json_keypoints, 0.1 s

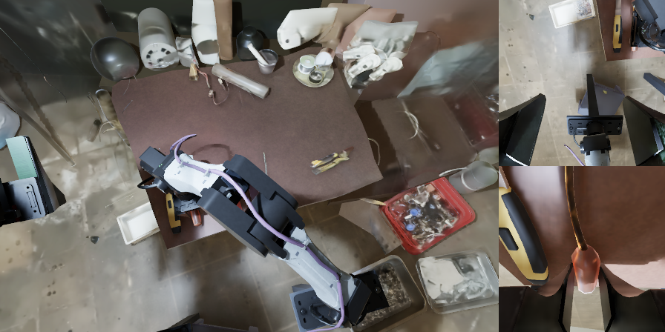R 307 74 21, 3 4 -100, 3 -100 -4, 26. L 274 257 406, 48 -3 -88, -3 -100 1, 87. Camera 93 -34 800, 37 -9 -93, -25 -97 0
{"right": {"points": [303.7, 69.3, 140.7, 306.0, 96.9, 21.7, 307.6, 50.8, 20.0]}, "left": {"points": [216.4, 260.0, 511.3, 272.5, 203.7, 406.8, 276.0, 310.2, 405.7]}}

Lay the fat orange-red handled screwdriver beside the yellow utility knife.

{"right": {"points": [303.3, 69.3, 140.9, 307.5, 84.0, 21.5, 308.1, 64.0, 20.7]}, "left": {"points": [216.3, 259.9, 511.2, 272.4, 203.5, 406.7, 276.0, 310.4, 405.6]}}
